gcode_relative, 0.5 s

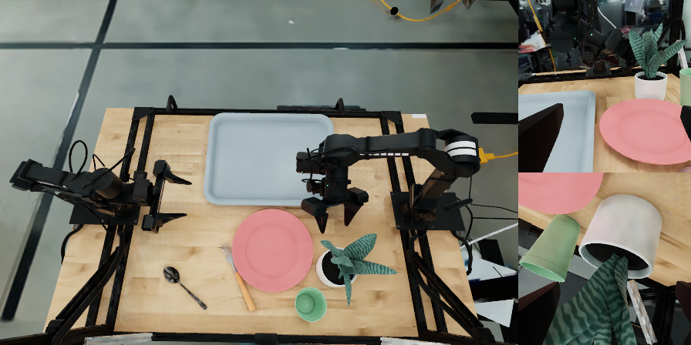R -75 -183 141, -76 -5 -64, 33 -89 -32, 80. L -24 219 199, -5 -100 -3, -100 6 -7, 80. Camera -266 24 925, 40 0 -91, 2 -100 0

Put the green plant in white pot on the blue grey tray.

T1 G91 G1 X-11.2 Y-13.1 Z-5.8 A-18.2 B5.6 C-7.8 S79.8
